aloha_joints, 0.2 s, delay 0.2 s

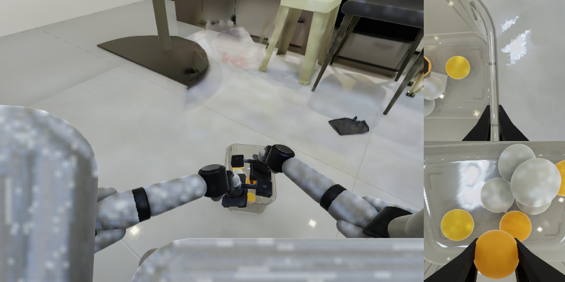R joints -11 20 -34 -88 -48 36 -70, 504 -101 70, 2 17 -98, 99 -16 -1, 33. L joints -20 30 -64 -107 -27 43 -49, 391 -38 118, 4 -35 -94, -98 15 -10, 7. Torso joints 17. Base. Camera 63 58 744, 69 0 -72, 0 -100 0
[-0.355, 0.524, -1.120, -1.875, -0.471, 0.758, -0.861, 0.08, -0.194, 0.347, -0.587, -1.527, -0.836, 0.632, -1.218, 0.37, 0.017, 0.000, 0.000, 0.000]

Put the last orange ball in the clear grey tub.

[-0.355, 0.524, -1.120, -1.875, -0.471, 0.758, -0.861, 0.03, -0.193, 0.313, -0.576, -1.468, -0.844, 0.600, -1.192, 0.60, 0.017, 0.000, 0.000, 0.000]
